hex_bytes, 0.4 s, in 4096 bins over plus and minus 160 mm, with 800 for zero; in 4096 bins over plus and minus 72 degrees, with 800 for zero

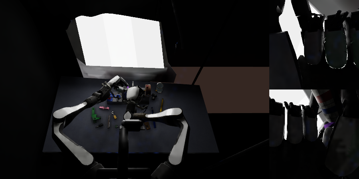R 50 995 642, 16 80 58, -1 59 -81, 42, tips 29 106 70, 31 39 76, 19 75 5, 35 73 -7, 50 72 -24. L -35 967 680, 100 0 1, -1 7 100, 14, tips 39 -97 65, 37 -56 67, 19 -76 8, 34 -74 -5, 46 -74 -24. Camera 1137, 1 82 57, 100 -2 0

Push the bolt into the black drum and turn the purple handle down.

7FF7D0834800800800B93800800800800800800800800800800800800800800800800800800800800800FFF800800800800800800800800800800800800800800800
